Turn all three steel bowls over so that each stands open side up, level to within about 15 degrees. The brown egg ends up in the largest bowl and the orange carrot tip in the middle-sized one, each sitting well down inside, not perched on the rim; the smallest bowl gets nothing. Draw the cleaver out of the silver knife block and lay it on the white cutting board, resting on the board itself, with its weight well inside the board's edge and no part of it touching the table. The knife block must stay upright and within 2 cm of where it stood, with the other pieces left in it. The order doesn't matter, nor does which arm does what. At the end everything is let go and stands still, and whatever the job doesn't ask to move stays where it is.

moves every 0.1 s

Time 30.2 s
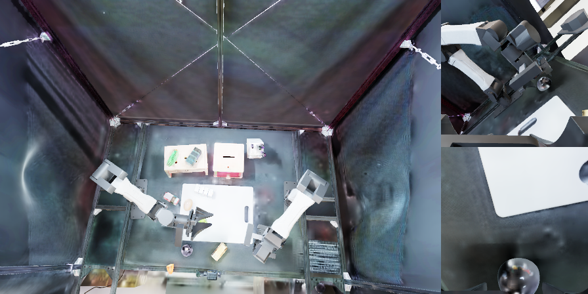C567 R560833263499600499526502597074 L491798286599506486485568428047

R502515503
R502514503
R502511503
R501507502
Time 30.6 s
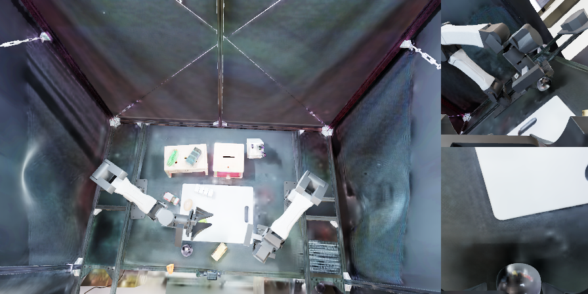C567 R560836263499600499526502597074 L491798286599506486485568428047

R501506503
R502506503
R502505504
R501503503
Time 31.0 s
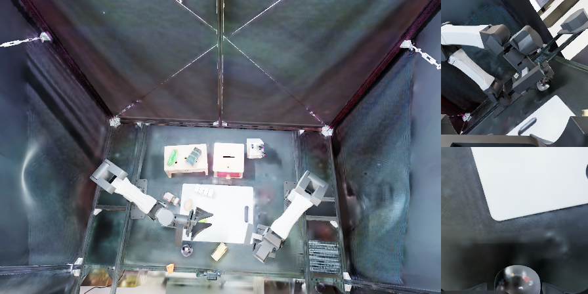C567 R561837263499600499526501596074 L491799286599506486485568428047

hold
hold
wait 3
R501501501501500498500
R503503502502499498500
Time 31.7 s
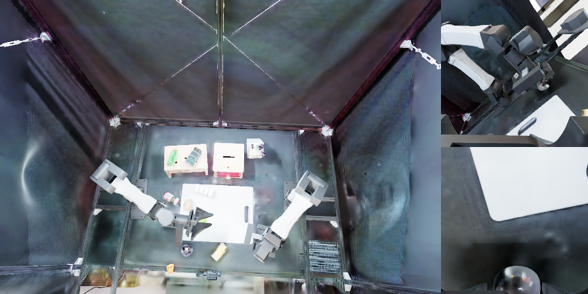C567 R561837263499600499526501596074 L491799286599506486485568428047

R503503502
R502500501
hold
hold
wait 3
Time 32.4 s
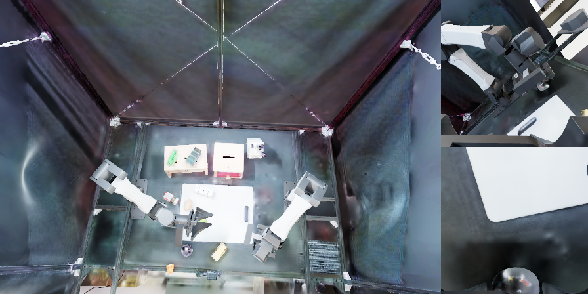C567 R561838264500600501526499596074 L491799286599506486485568428047

R501499500500500499471 L501497499
R501499500500500499471 L503494498500500498500
R500499499500500499485 L503494498
R500499499500500500487 L503493498
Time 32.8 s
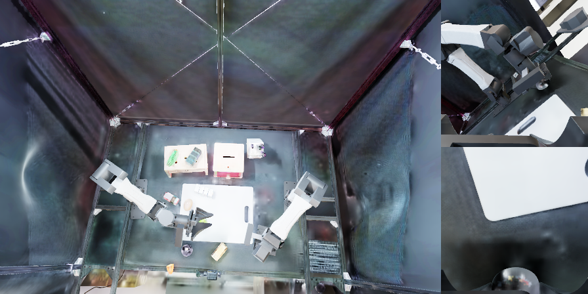C567 R561838264501600501526499596059 L491799286599507486485568429047

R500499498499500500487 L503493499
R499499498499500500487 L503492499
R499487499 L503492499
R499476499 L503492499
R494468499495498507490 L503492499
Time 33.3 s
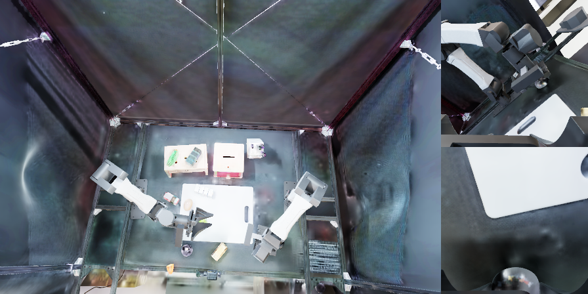C567 R561835264501600501526498596059 L491799286599507486485569429047

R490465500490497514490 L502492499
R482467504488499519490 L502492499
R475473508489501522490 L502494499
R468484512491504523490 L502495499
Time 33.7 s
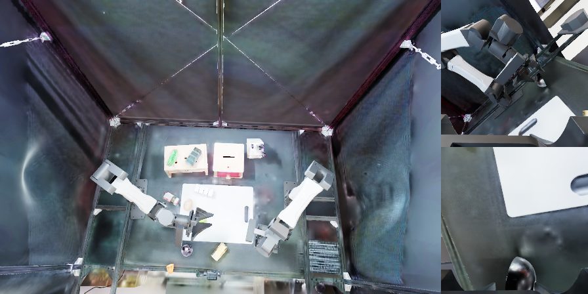C567 R557824263485598487525517595044 L492798286599505485486569429047

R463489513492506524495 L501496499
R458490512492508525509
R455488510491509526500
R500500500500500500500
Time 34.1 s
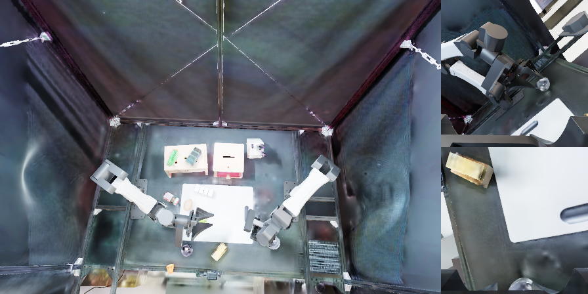C567 R547821267465592481528530591046 L492797286599504485486568428047

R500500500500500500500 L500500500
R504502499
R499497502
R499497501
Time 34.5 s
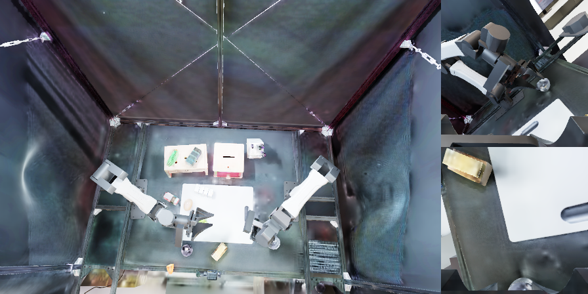C567 R548822267468593482527527592046 L492797286599504485487568428047

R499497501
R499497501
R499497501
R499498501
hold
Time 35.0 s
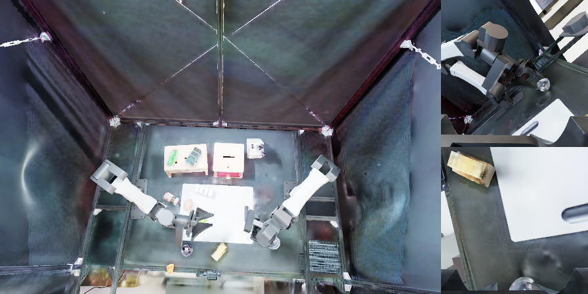C567 R548821266467592480527529592046 L492797286599504485487568428047

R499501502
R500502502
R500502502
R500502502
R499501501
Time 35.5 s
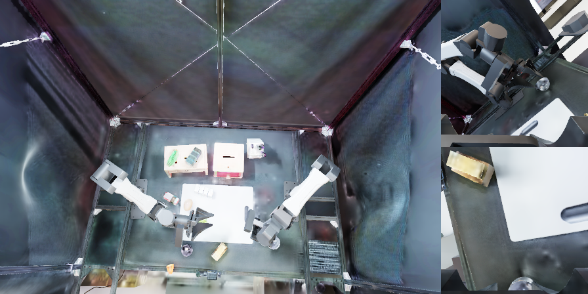C567 R548821267467592481527529592046 L492797286599505485486568428047

hold
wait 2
R503501503501497498500
R508501505501494495500
R515501510502489491490
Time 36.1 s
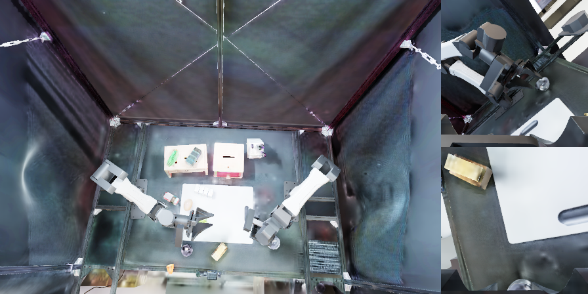C567 R548821268467593482527528592042 L492797286599505485486569429047

R522501512502484487490
R521500509501485488500
R522499507500484488500
R521498505499485489495
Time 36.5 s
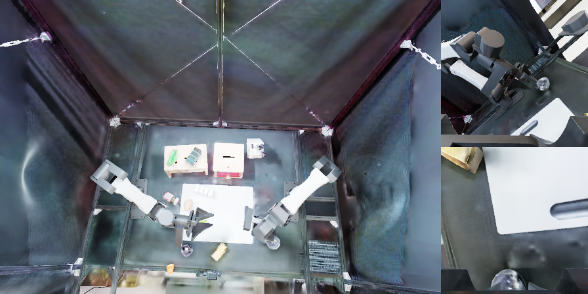C567 R552822272479596481520523595035 L492797286599505486486569429047

R520498505498485489495
R517497503498488490500
R515497502497489491500
R514497502497489491500
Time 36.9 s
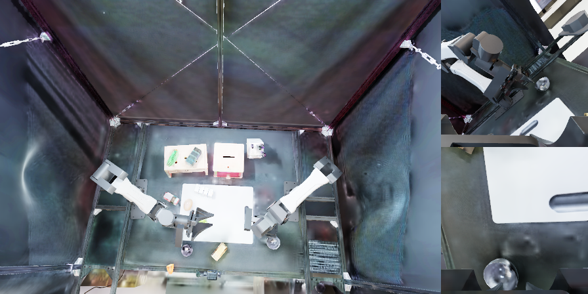C567 R556822274487597478513523596031 L492797286599505486486569428047

R514497502497490491500
R514498502497490491500
R513497501497491492500
R510497500497492494500
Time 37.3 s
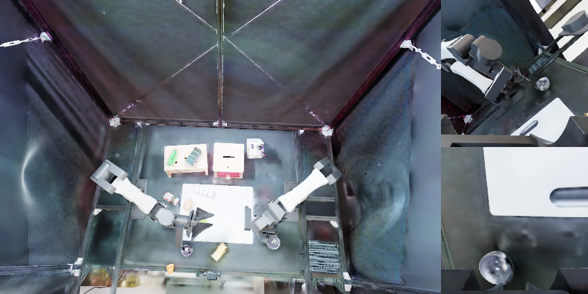C567 R558822276494597476509524597031 L492797286599505486486569429047

R508497498498494495500
R506498497498495496500
R505498497498497497500
R504498497498497497500
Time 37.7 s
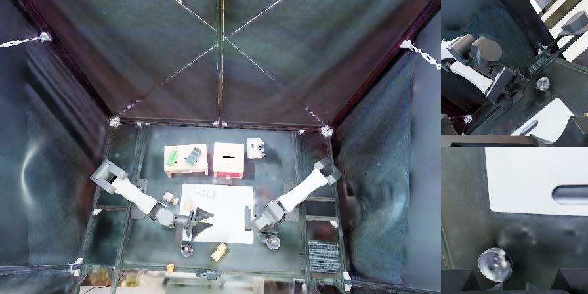C567 R559822276497597476507525597031 L492797286599505486486569429047

R504498497499497497500
R503498497499498498500
R501497498
R499496498
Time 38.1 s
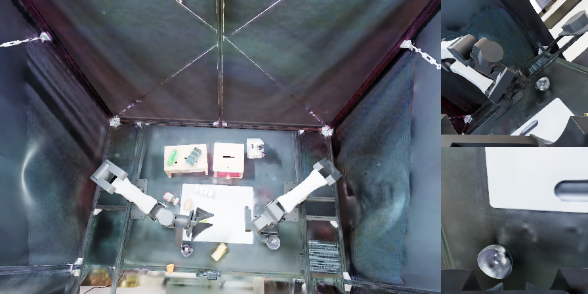C567 R561822276500597475506525597031 L492797286599505486486569428047

R498497498
R498498498
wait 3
R500509496
R501517493
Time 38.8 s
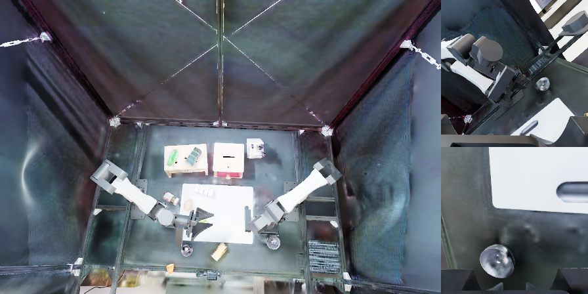C567 R560822275499597474505526596031 L492797286599505486486568428047

R501517493
R502522494
R501522495
R500523495
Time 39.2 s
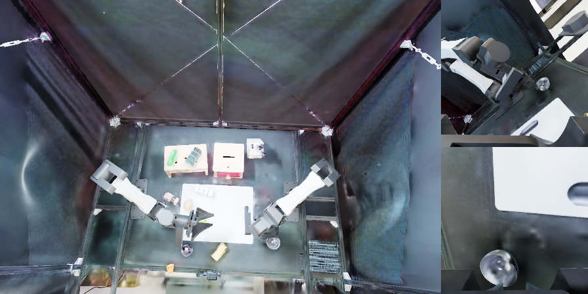C567 R560826273499596474504526596031 L492797286599505486486568428047

R501521496
R500517498
R500515498
R500515499
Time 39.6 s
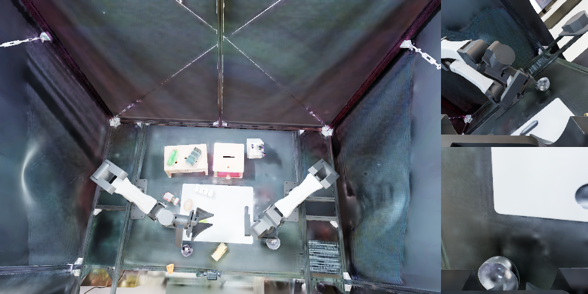C567 R560829271499596473504527596031 L492797286599505486486568428047

R501516499
R502517500
R502516500
R503513501
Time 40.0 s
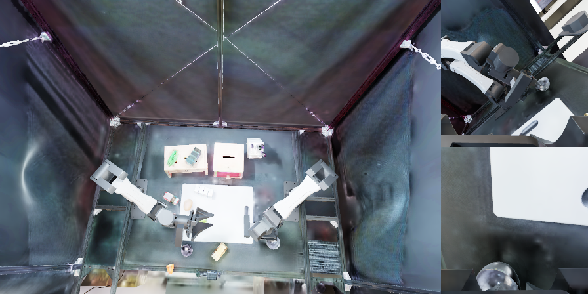C567 R560832271499596473504527596031 L492797286599505486486568428047

R502510502
R503508502
R503508503
R503508503
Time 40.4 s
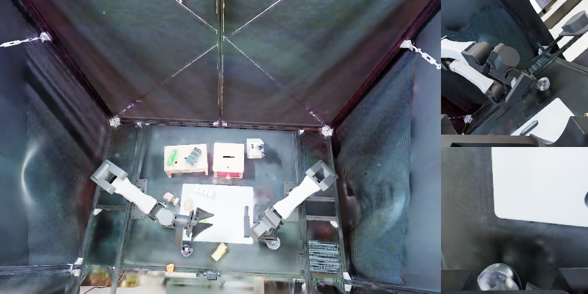C567 R560832270499596473504528596031 L492797286599505486486568428047

R503508504
R503507504
R502505503
R500502501
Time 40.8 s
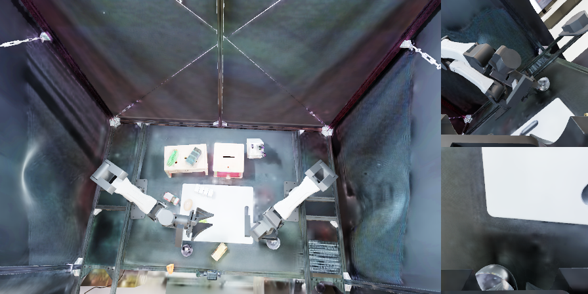C567 R561834271499597474505526597031 L492797286599505486486568428047

hold
hold
hold
hold
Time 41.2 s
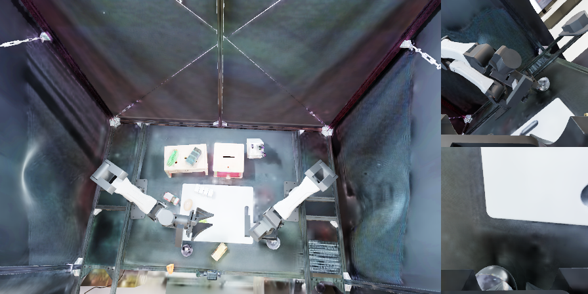C567 R560834271499597475506525597031 L492797286599505486486568428047

R500500500500500500469
R500500500500500500469
R500500500500500500482
hold
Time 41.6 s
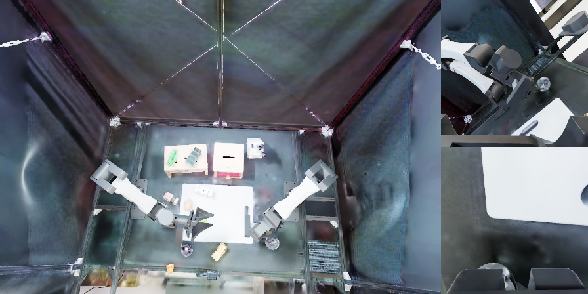C567 R560834271499597474506526597003 L492797286599505486486568428047

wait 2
R500494500
R500488500
R501481500
R500475500
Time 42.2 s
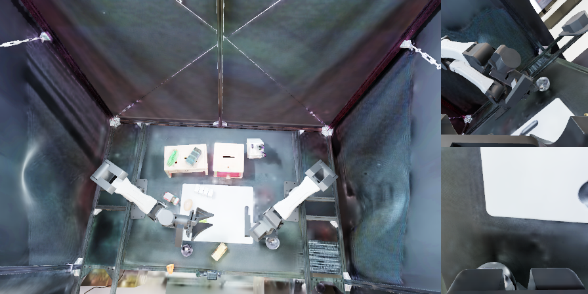C567 R561833271500597476506524597003 L492797286599505486486568428047

R499478499
R499484499
R501491500
R501493500
